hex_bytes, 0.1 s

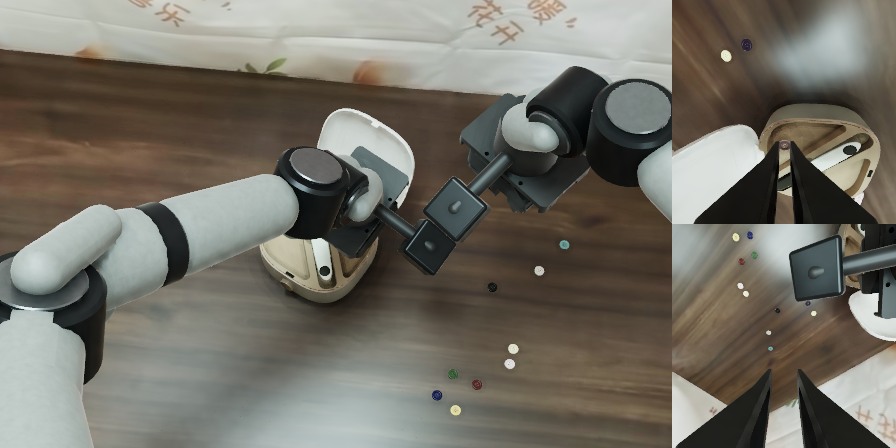R 167 913 455, 0 100 0, -69 0 73, 22. L 27 1051 484, 8 99 12, -59 14 -80, 9. Camera 1118, 0 91 42, 100 0 0

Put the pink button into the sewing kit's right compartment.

800800800800800800C0B7F4801813800800800F28
